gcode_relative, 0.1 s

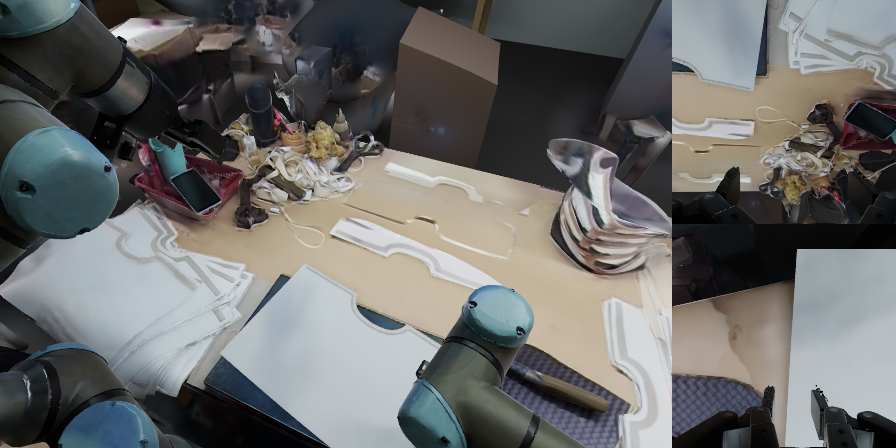R 282 -181 102, 2 0 -100, 22 97 1, 33. L 375 304 437, 52 0 -86, 0 100 1, 87. Camera -27 -107 816, 64 28 -72, 40 -92 0

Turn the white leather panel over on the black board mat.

T1 G91 G1 X-1.2 Y1.7 Z-3.0 A0.0 B0.3 C0.0 S29.9
